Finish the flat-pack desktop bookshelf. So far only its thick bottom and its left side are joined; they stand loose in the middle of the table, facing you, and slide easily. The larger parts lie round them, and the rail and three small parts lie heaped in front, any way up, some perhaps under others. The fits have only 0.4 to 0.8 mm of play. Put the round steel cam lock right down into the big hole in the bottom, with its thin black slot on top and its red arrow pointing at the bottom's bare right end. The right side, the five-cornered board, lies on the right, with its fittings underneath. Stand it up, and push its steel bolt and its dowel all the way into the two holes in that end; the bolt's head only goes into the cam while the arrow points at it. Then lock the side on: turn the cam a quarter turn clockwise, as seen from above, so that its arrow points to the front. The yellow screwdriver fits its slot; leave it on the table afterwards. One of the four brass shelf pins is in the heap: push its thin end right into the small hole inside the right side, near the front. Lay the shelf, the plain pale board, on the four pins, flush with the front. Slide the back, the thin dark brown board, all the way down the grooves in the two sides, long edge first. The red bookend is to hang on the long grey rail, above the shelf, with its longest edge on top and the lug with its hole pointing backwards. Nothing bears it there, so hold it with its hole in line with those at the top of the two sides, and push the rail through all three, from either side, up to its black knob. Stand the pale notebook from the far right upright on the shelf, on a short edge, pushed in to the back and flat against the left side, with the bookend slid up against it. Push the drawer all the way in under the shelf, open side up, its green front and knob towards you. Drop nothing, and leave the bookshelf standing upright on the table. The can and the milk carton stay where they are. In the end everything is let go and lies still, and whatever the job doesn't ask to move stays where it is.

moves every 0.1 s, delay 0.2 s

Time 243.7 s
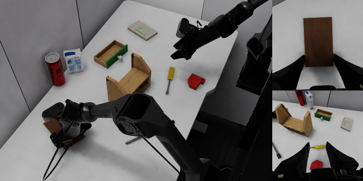C551 R535721477432571518526501597045 L441755405481595523576499564085

hold
hold
hold
hold
R500500500501500500480 L500491499
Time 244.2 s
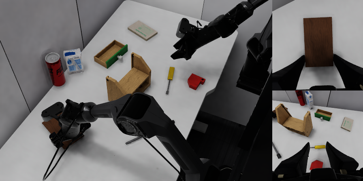C551 R535721477432571518526501597045 L440755405480595524576500565085

R500500500501500500480 L501481498
R500500500500500500491 L514479492500501500490
L528482486499502500490
L532488485499503501490
L534490486499505503490
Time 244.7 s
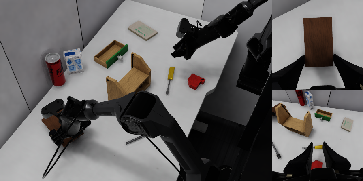C551 R535720477431571518525500597026 L444748403478595524576501565085

L535489487499507506490
L537488489499508507490
L525491494500506505490
L525491496499508506490
L529489495499510508490
